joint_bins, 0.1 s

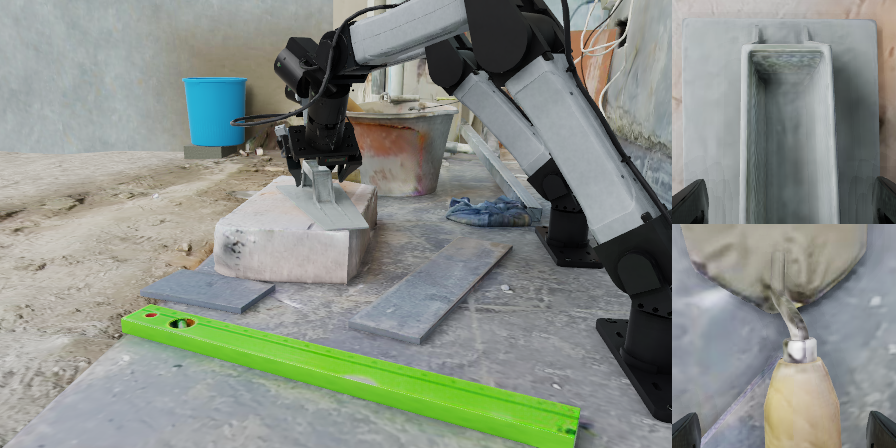R joints -28 138 124 -60 8 -34, 467 -470 59, 19 -25 -95, 7 -96 26, 71. L joints -36 128 111 -42 21 26, 415 -169 116, 19 -58 -79, -93 -36 4, 71. Camera 247 797 305, 14 -95 -27, -99 -14 0

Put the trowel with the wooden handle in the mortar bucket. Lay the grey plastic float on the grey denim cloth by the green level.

128 128 128 128 128 128 188 128 127 127 129 128 128 181
